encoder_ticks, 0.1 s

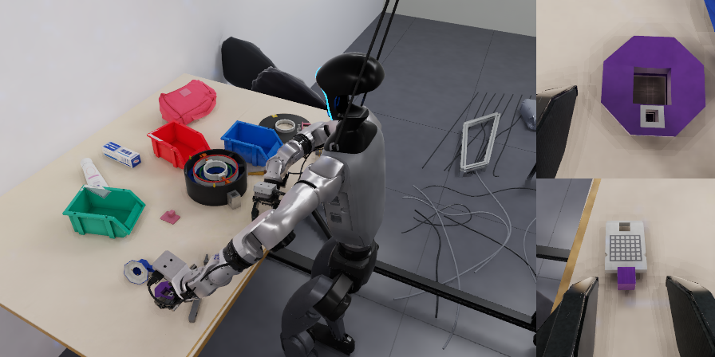R joints -62 -27 70 -10 39 33 28, 165 126 27, -20 80 -57, 97 25 1, 33. L joints -18 95 -59 28 -100 -4 -28, 231 420 32, 71 0 -70, 1 -100 1, 73. Camera -285 827 881, 40 -66 -64, -85 -52 0
1340,1745,2849,1932,2488,2420,2362,33,1840,3133,1373,2362,913,1999,1729,73

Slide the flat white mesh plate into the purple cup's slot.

1347,1761,2862,1958,2477,2406,2365,32,1824,3112,1374,2377,935,2006,1737,74
